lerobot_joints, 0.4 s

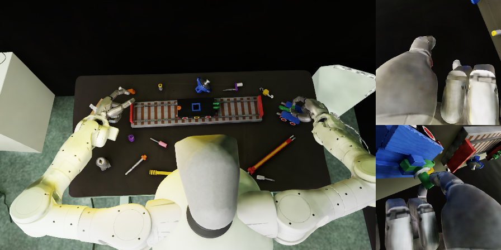R joints 75 -74 -22 75 -59 -21 14, 466 -439 82, 34 55 -76, -86 51 -1, 12, tips -28 -86 195, -25 -103 195, -15 -76 100, 4 -80 92, 22 -87 79. L joints 86 -81 -12 103 -16 -7 -4, 492 268 240, 35 -92 -20, 72 40 -57, 54, tips -39 74 198, -39 139 198, -12 79 97, 5 80 91, 24 86 80. Camera 3 52 1301, 32 -1 -95, -7 -100 -1
{"right_j1.pos": 75.5, "right_j2.pos": -73.6, "right_j3.pos": -22.4, "right_j4.pos": 75.3, "right_j5.pos": -59.3, "right_j6.pos": -20.9, "right_j7.pos": 13.6, "right_grip.pos": 13, "right_thumb_x.pos": -28.0, "right_thumb_y.pos": -86.4, "right_thumb_z.pos": 194.7, "right_index_x.pos": -25.4, "right_index_y.pos": -103.1, "right_index_z.pos": 195.0, "right_middle_x.pos": -15.4, "right_middle_y.pos": -75.6, "right_middle_z.pos": 99.5, "right_ring_x.pos": 3.8, "right_ring_y.pos": -80.2, "right_ring_z.pos": 92.2, "right_little_x.pos": 22.1, "right_little_y.pos": -87.1, "right_little_z.pos": 79.0, "left_j1.pos": 85.6, "left_j2.pos": -80.7, "left_j3.pos": -12.4, "left_j4.pos": 103.4, "left_j5.pos": -16.0, "left_j6.pos": -6.7, "left_j7.pos": -4.2, "left_grip.pos": 56, "left_thumb_x.pos": -39.3, "left_thumb_y.pos": 74.5, "left_thumb_z.pos": 197.9, "left_index_x.pos": -38.7, "left_index_y.pos": 139.0, "left_index_z.pos": 197.5, "left_middle_x.pos": -12.2, "left_middle_y.pos": 79.1, "left_middle_z.pos": 97.4, "left_ring_x.pos": 5.3, "left_ring_y.pos": 80.3, "left_ring_z.pos": 91.2, "left_little_x.pos": 24.5, "left_little_y.pos": 85.6, "left_little_z.pos": 80.4}

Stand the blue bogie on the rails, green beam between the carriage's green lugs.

{"right_j1.pos": 78.5, "right_j2.pos": -77.1, "right_j3.pos": -21.6, "right_j4.pos": 79.2, "right_j5.pos": -61.4, "right_j6.pos": -18.1, "right_j7.pos": 11.4, "right_grip.pos": 1, "right_thumb_x.pos": -28.4, "right_thumb_y.pos": -85.7, "right_thumb_z.pos": 195.1, "right_index_x.pos": -25.6, "right_index_y.pos": -103.6, "right_index_z.pos": 195.3, "right_middle_x.pos": -15.4, "right_middle_y.pos": -75.6, "right_middle_z.pos": 99.5, "right_ring_x.pos": 3.8, "right_ring_y.pos": -80.2, "right_ring_z.pos": 92.2, "right_little_x.pos": 22.1, "right_little_y.pos": -87.1, "right_little_z.pos": 79.0, "left_j1.pos": 86.5, "left_j2.pos": -80.4, "left_j3.pos": -12.2, "left_j4.pos": 100.9, "left_j5.pos": -21.1, "left_j6.pos": -1.2, "left_j7.pos": -2.1, "left_grip.pos": 56, "left_thumb_x.pos": -39.3, "left_thumb_y.pos": 74.5, "left_thumb_z.pos": 198.0, "left_index_x.pos": -38.8, "left_index_y.pos": 139.1, "left_index_z.pos": 197.5, "left_middle_x.pos": -12.2, "left_middle_y.pos": 79.1, "left_middle_z.pos": 97.4, "left_ring_x.pos": 5.3, "left_ring_y.pos": 80.3, "left_ring_z.pos": 91.2, "left_little_x.pos": 24.5, "left_little_y.pos": 85.6, "left_little_z.pos": 80.4}
